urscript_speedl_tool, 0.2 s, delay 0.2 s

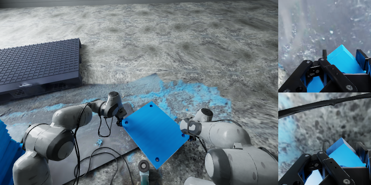R 368 1013 462, -7 100 0, -10 -1 -100, 57. L -170 1009 590, 5 100 -7, 10 6 99, 57. Camera 1133, -2 73 68, 100 2 0

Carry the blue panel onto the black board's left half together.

speedl(in_tool([-0.129, 0.051, 0.009, 0.01, -0.01, 0.09]), a=5) # right
rq_move(203) # right
speedl(in_tool([0.122, -0.015, -0.011, 0.00, 0.00, 0.09]), a=5) # left
rq_move(203) # left
